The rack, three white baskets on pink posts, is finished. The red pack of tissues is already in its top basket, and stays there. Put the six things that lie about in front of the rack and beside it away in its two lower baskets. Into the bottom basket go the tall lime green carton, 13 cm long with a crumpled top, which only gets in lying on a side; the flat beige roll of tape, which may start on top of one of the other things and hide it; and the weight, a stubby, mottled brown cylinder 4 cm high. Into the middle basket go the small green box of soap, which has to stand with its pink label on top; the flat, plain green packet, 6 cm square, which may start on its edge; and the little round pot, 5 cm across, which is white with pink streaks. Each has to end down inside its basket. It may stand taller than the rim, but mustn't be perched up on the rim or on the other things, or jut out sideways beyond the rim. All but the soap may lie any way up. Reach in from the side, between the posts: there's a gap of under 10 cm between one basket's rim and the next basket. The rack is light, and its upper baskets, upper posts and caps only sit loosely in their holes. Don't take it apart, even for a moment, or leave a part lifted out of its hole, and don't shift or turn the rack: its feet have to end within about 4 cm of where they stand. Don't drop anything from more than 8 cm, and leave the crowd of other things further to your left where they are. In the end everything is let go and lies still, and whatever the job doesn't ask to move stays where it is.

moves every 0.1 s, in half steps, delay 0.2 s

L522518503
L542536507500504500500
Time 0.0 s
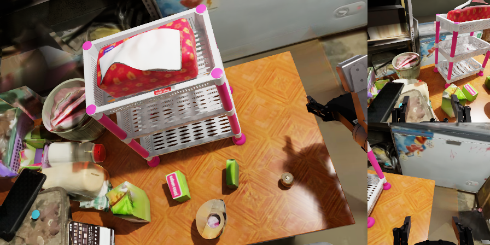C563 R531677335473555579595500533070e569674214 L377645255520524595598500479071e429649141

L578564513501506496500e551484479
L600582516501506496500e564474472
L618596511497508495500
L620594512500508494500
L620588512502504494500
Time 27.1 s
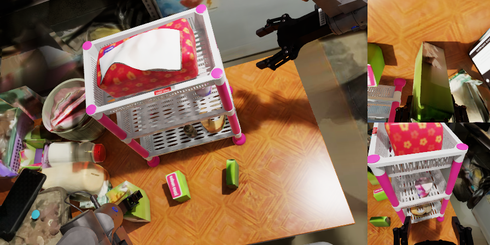C563 R499653351415552506508501600070e592623275 L409700286480590538411500454057e371625199

L499502497500500500488
L499502497500500500488
hold
L508478488497494491490
L518456478496486480490
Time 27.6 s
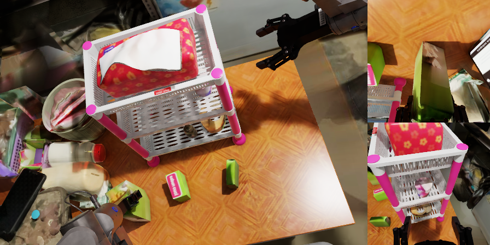C563 R499653351415552506508501600070e592623275 L409700287481590538411500455056e370622198

L531446468496476461490
L540448461492468447490
L543466453490460442490
L549484453489456437490
L554496463492454434490
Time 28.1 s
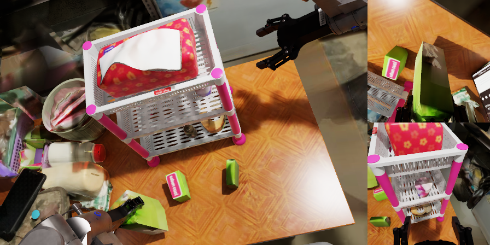C563 R499653351415552506508501600070e592623275 L420691277511595529431528434056e369611191

L554502478496452436490
L548510495501448439490
L542516505502442442490
L535520516503438446490
L529524522504436449490
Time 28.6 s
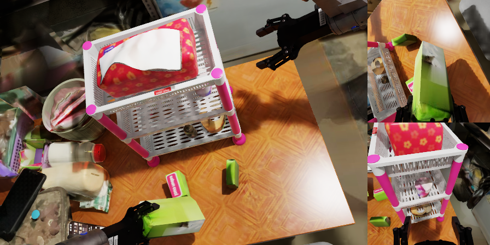C563 R499653351415552506508501600070e592623275 L436690275549575544492554416056e369601184

L532524523505434451490
L532524523505434451490
L537520521504434451490
L537518521503432453490
L539512521502432454490
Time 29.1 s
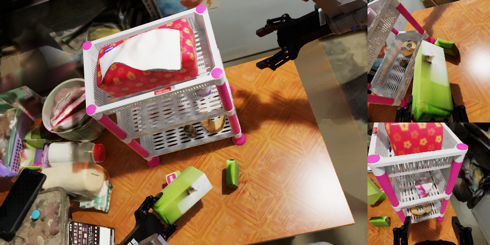C563 R499653351415552506508501600070e592623275 L442694283539549578564547439056e371615186

L544508521500432454490e560656490
L543506523500430456490e588668481
L539508523498426455490
L539512523498440461490
L536514526500452468490
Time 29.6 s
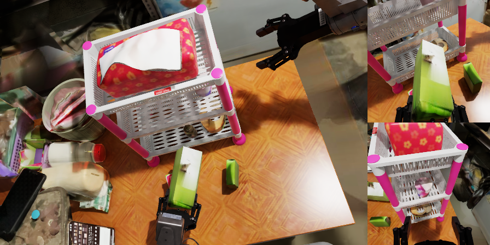C563 R499653351415552506508501600070e592623275 L448696289498541591599514496056e384647187

L517508518501474484490e575556489
L512500508500494494490e534522486
hold
L503494503
L505492504
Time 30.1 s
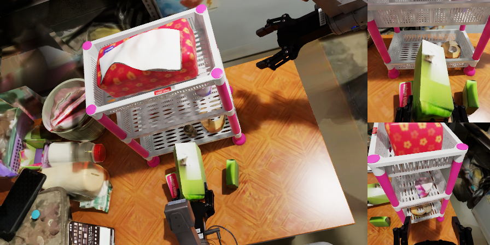C563 R499653351415552506508501600070e592623275 L452699292484543589599500517056e401664185

L505492504
L505494504
L503496503
hold
hold
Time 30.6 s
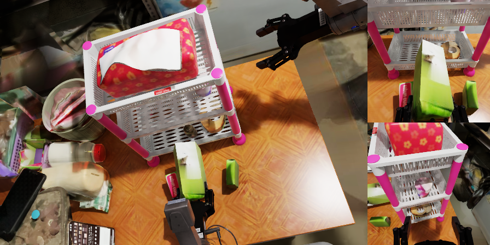C563 R499653351415552506508501600070e592623275 L453698292485543589599500517056e401664186

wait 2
L490492518496500499490
L482484536490498497490
L472480552493498496490e513510513
L473484556493498496490e519514513
L469496557491496495490
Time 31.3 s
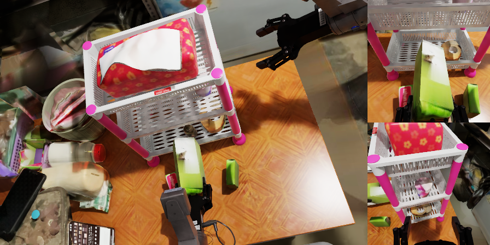C563 R499653351415552506508501600070e592623275 L451697298487548587599499516056e401664189

L469496563493498496490
L468498565
L468500565500498500490e513508532
L469504563e513508530
L469506563499498497490
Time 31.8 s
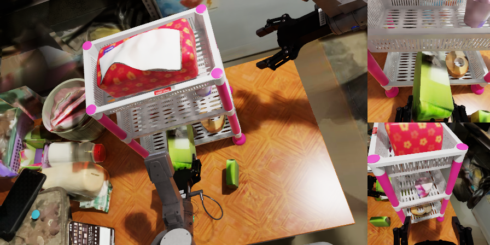C563 R499653351415552506508501600070e592623275 L445697313488553584599497516056e404666196

L469506563
L467504563
L469504557503498503490
L471502551505500504490
L476506534507498504490
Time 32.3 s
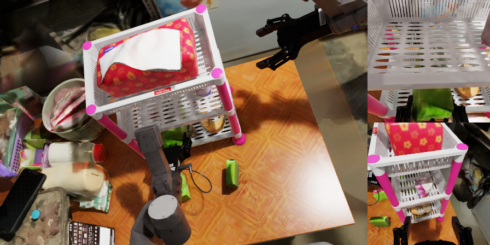C563 R499653351415552506508501600070e592623275 L439699327489553584599496516056e406667203

L477512518504498506490e506502502
L484536505
L484550499499498504490
L485550495499496504490
L493542496
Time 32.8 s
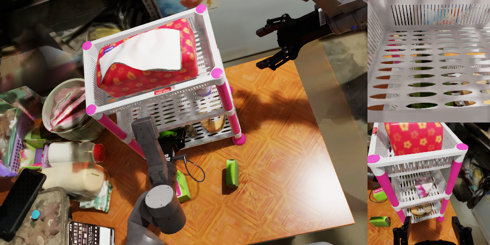C563 R499653351415552506508501600070e592623275 L434703332487550586599499516056e406667206

L495524496497500501515
L495510496497500501515
L496504499499500502511
L496502499
L496504499
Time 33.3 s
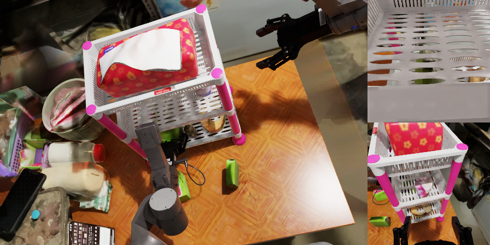C563 R499653351415552506508501600070e592623275 L434708332486550585599500516069e407667205

L496504499
L496504499
L496502499
hold
hold
hold
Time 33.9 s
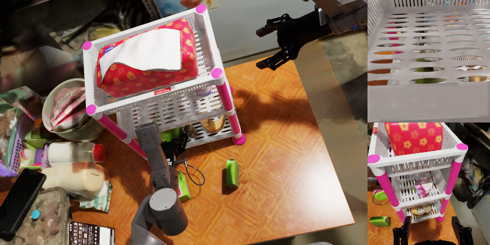C563 R499653351415552506508501600070e592623275 L433708332486550585599501516070e406667205

hold
L508488490502500501500
L514474482505500504500
L525470468507502504500
L531472457510504503500
L552480439515510501500
L570488422518516497500
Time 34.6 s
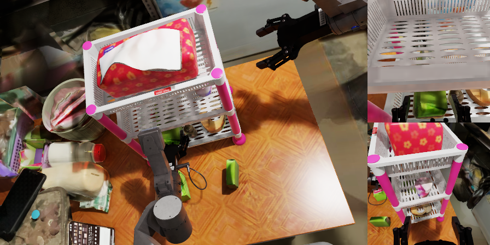C563 R499653351415552506508501600070e592623275 L437703327484545588599503516070e406667200

L587502407518520495472
L595506403521522494472e501494425
L597516401519524494482e510496430
L591522401517522493500
L577532418511516497500
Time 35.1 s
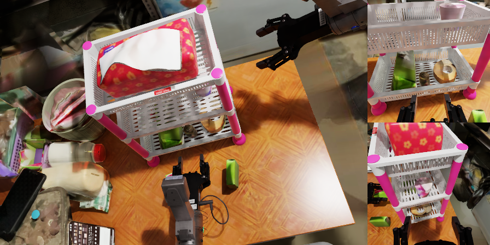C563 R499653351415552506508501600070e592623275 L457700306501526597600499500043e405666187

L566542433508512501500
L555542455506506502500
L549546467501502503500
L528526484
L511510493e516504490
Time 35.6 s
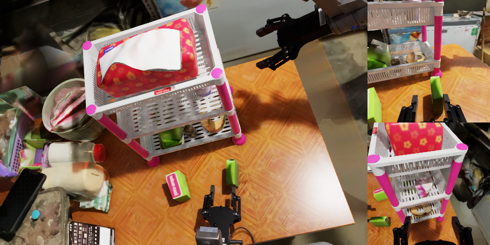C563 R499653351415552506508501600070e592623275 L472708292509517598600500491043e409667180

Le508502490
hold
hold
hold
hold
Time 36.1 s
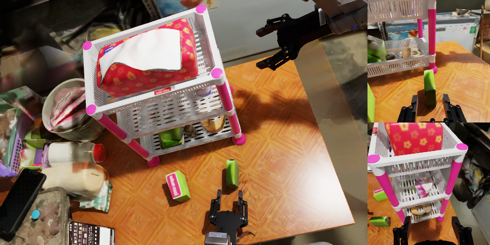C563 R499653351415552506508501600070e592623275 L474709291509517598600500491043e412669180

L504504527500498500500
L507510551500496500500
L504508558
L502506553
L499506542
L499504535e520510515
L501504523e516506507
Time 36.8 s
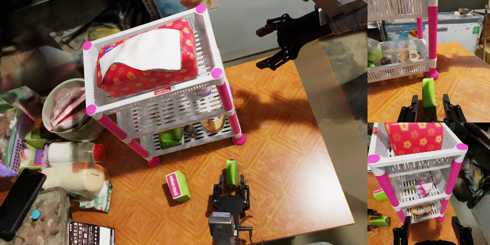C563 R499653351415552506508501600070e592623275 L475711302508517598600500492043e417671185

L499500516
L499500508500498500463
L498500506500498500463
L499500502500500500476
L497500501500500500490
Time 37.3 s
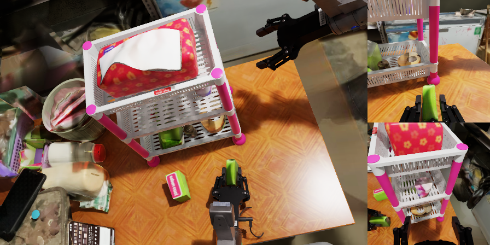C563 R499653351415552506508501600070e592623275 L475712305507517598600500493017e419672187

L497500501500500500490
L497500501500500500490
L486470504500496500490
L474440508500492500490
L462394513503488499490
L456370513503484499490
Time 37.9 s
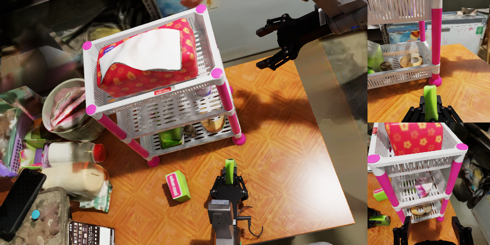C563 R499653351415552506508501600070e592623275 L473707306504518598600500495017e419672186

L453352514503482497490e509500478
L454350512501482496490e527506482
L452352512501480496490
L452354512503480497490
L465378512505484497490
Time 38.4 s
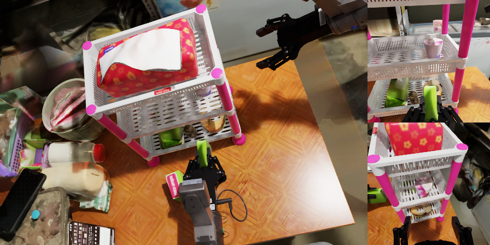C563 R499653351415552506508501600070e592623275 L460674310489519598599501511017e420672184

L473402510505488497490
L488448504503494499490e532508512
L495476503e521504501
hold
hold
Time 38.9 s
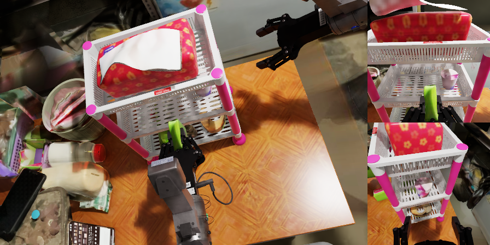C563 R499653351415552506508501600070e592623275 L455655311481517597598500520017e427675188

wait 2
L496500526
L491500552
L483500585
L478500604498498499490
L477502596
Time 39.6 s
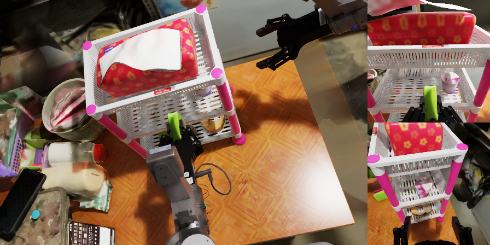C563 R499653351415552506508501600070e592623275 L454655321481518597598500519017e429675194

L482504580
L486522561
L489532547
L492552537496500499490
L493564535
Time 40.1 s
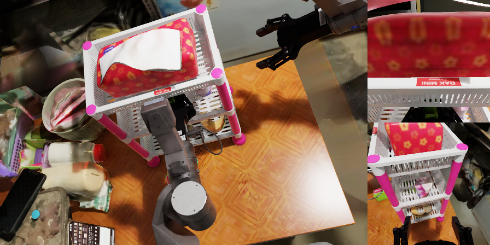C563 R499653351415552506508501600070e592623275 L450659339480518596598500520017e430675208

L494554525e487496515
L495536515e483496513
L498514508499500502520
L501506504497500501520
L501502503499500502515
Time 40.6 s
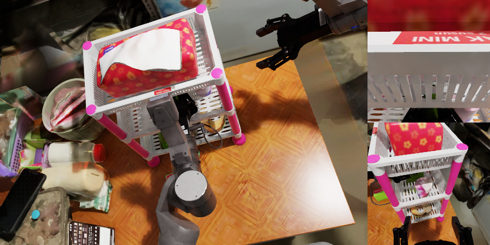C563 R499653351415552506508501600070e592623275 L448670344480520596598499520020e429674210

hold
hold
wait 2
L504490480
L507480460
L513478441503500499500
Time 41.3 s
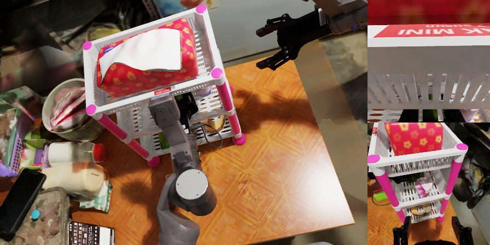C563 R499653351415552506508501600070e592623275 L449669343480520596598500521035e428674209

L514482433
L510496417504500499500
L502504404
L496532408503502499500
L493544420
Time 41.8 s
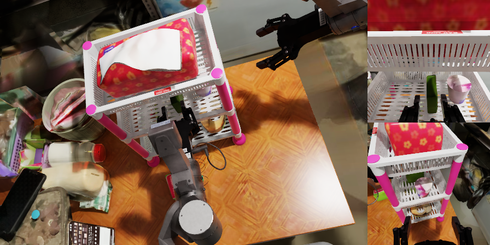C563 R499653351415552506508501600070e592623275 L450666325479517596598500521035e425674196

L484578415500500500522
L479598405500500500523e472470398
L476618400497500501515e477464402
L474622399
L479620403495496503500
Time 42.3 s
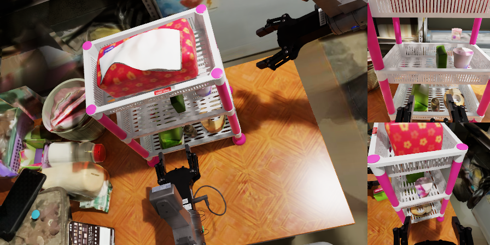C563 R499653351415552506508501600070e592623275 L446682304479513597598497521057e418669175

L485618405493492502500
L494600429491492501500
L500582449491492501500e537500476
L501540477496494501500e530502485
L499518489
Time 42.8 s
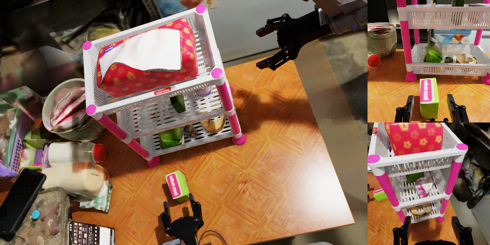C563 R499653351415552506508501600070e592623275 L443707285474516595596499527058e418665164

hold
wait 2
L492504525
L483508551498502499500
L480504561
L483502553
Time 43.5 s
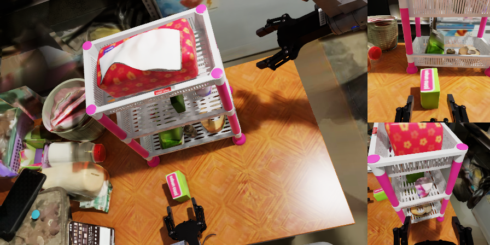C563 R499653351415552506508501600070e592623275 L442710288473518595596499527058e421666165

L488504542
L491504535
L492504525
L494502517
L498500508500500500461e510502501
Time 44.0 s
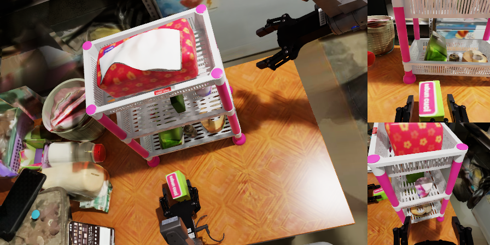C563 R499653351415552506508501600070e592623275 L439711298473518595596500527058e422669171

L499500504500500500461e509502497
L500502500500500500473
L500502500500500500485
L500502500500500500486
L500502500500500500486
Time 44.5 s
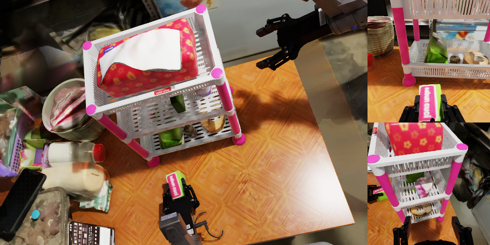C563 R499653351415552506508501600070e592623275 L438711299473517595596500527034e423669171

L503472505
L503442511499498502490
L504392520
L506362525504496499490
L506346527507496498490e524506497
L508344528506496500490e535512507
L503346524503498497490
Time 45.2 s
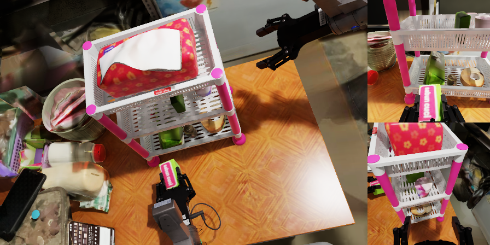C563 R499653351415552506508501600070e592623275 L440688304471518594596502529034e423670172

L501348523
L496370518501504496490
L494398511499506496490
L494440504e516508516
L495470503e513504504
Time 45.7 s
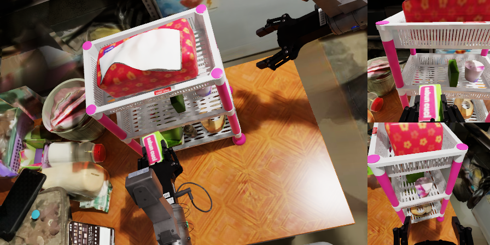C563 R499653351415552506508501600070e592623275 L440658308474522594596502527034e429673177

L498494499
L498494499
L498494499
L498494499
L500494500
hold
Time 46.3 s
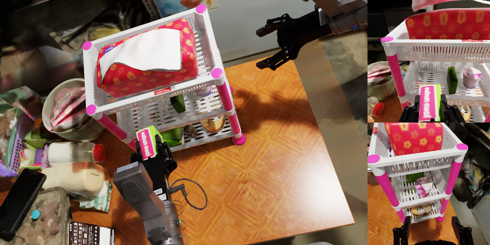C563 R499653351415552506508501600070e592623275 L440655308474521594596500527034e431673178

hold
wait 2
L495502528502496501490
L491504554506492502490
L480504582506490502490
L470500598504492501490
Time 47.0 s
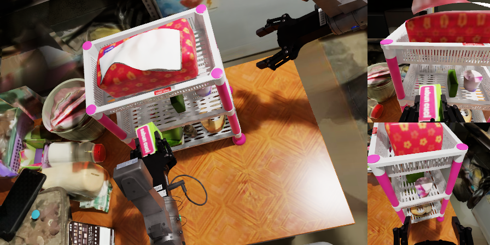C563 R499653351415552506508501600070e592623275 L439655313471518594596500529034e432674184

L468500593
L469504580500496500490
L474520561e482496555
L478532548500496500490e476496541
L477554539497496501490
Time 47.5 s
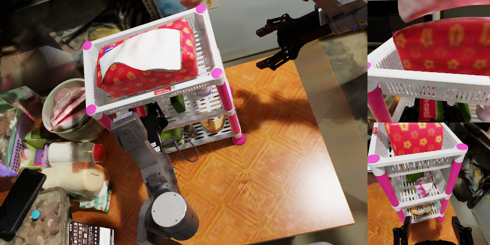C563 R499653351415552506508501600070e592623275 L433656333468517593594499533033e434676200

L483570539496496499490
L484560529
L487542519e483496513
L492518510498500499521e480496510
L497508503497500501521
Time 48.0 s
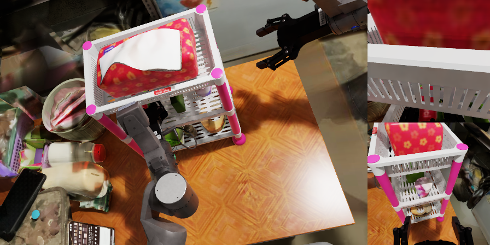C563 R499653351415552506508501600070e592623275 L429669341465518592593499536033e432675206

L500502500499500502516
L500504500
L500504500
L498504499
hold
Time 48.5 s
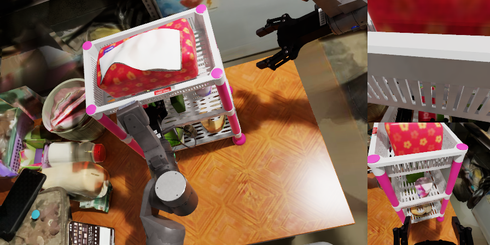C563 R499653351415552506508501600070e592623275 L429669341465519592593500536053e429675205

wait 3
L511494478499504502500
L521486456499506504500
L526482433499510504500
L526484420499512504500
L513494409501516504500
L501502406501520504500
L487526403499522508500
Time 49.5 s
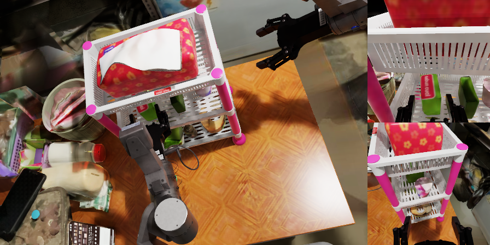C563 R499653351415552506508501600070e592623275 L434666325473517595596503527053e422673191

L480542407498522512500
L479554417494518511500e439436404
L481550431495514509500e455440424
L488530460496508505500
L494512485
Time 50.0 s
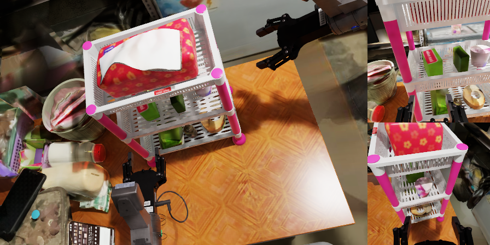C563 R499653351415552506508501600070e592623275 L430675305488517598599510510053e407662169

hold
hold
hold
hold
hold
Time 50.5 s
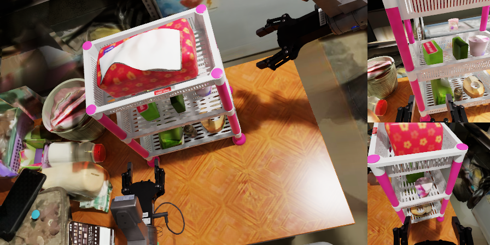C563 R499653351415552506508501600070e592623275 L430676303490518598599512508053e404659165

hold
hold
hold
hold
hold
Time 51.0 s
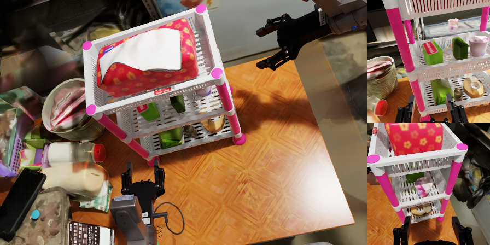C563 R499653351415552506508501600070e592623275 L430676303490518598599512508053e404659165

hold
hold
hold
hold
hold
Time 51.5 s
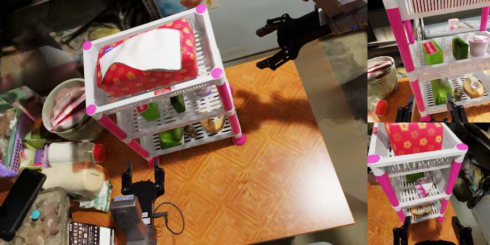C563 R499653351415552506508501600070e592623275 L430676303490518598599512508053e404659165

done
